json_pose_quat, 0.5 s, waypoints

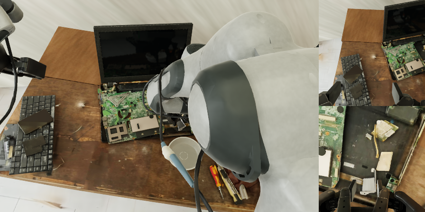R 490 -104 31, -1 1 -100, 52 -86 -1, 43. L 345 287 386, 48 -1 -88, 0 -100 1, 89. Camera 4 -22 845, 55 0 -83, 11 -99 8
{"right": {"position": [0.490, -0.104, 0.031], "rotation": [0.004, -0.963, -0.269, 0.003], "gripper": 0.043}, "left": {"position": [0.345, 0.287, 0.386], "rotation": [0.004, 0.969, -0.001, 0.246], "gripper": 0.089}}

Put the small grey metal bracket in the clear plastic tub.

{"right": {"position": [0.486, -0.110, 0.021], "rotation": [0.002, -0.967, -0.253, 0.002], "gripper": 0.036}}
